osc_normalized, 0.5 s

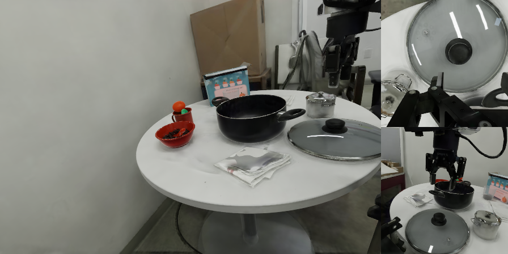R 364 -128 173, -1 1 -100, 0 100 1, 70. Camera 184 462 345, 79 -47 -40, -58 -79 -21

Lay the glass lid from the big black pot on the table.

[0.000, -0.002, 0.001, 0.000, 0.000, 0.000, -0.65]
